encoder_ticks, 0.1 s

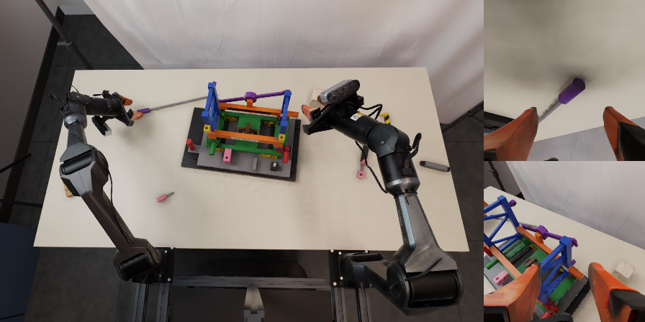R joints 6 79 -68 43 41 -46, 382 -161 328, 68 48 -55, 54 -84 -7, 50. L joints 35 146 -119 -39 65 -89, 523 425 54, 40 -45 -80, 75 67 0, 63. Camera 2 -3 980, 33 3 -94, 2 -100 -3
2118,2945,1270,2540,2510,1523,50,2451,3705,699,1603,2789,1037,63

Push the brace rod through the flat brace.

2118,2945,1270,2540,2510,1523,50,2452,3711,704,1598,2785,1042,63
